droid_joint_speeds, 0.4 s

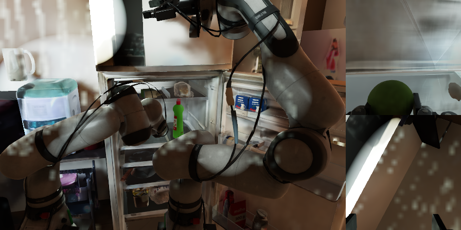R joints 53 -87 -16 -135 30 119 114, 139 -114 921, 16 98 -11, -88 9 -46, 89. L joints 93 -68 -110 -108 148 169 138, 705 40 298, 96 10 -26, 11 -99 4, 46. Camera -643 -238 812, 95 4 -30, 5 -100 0

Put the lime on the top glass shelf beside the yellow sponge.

[0.00, 0.00, 0.00, 0.00, 0.00, 0.00, 0.00, 0.00, 0.01, 0.03, -0.01, -0.01, -0.04, -0.01, 0.07, 0.86]
